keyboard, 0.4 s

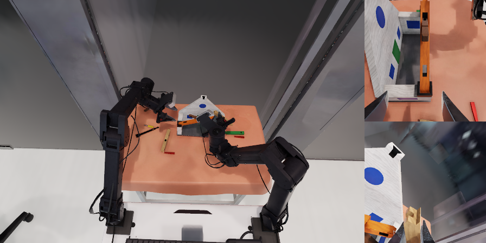R 164 800 579, 15 16 98, 70 -71 1, 14. L -39 845 618, 79 61 -8, -9 -1 -100, 59. Camera 991, 0 82 57, 100 0 0

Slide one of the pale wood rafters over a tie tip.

R> a10 f3 w4 i1 e1 j1 x14
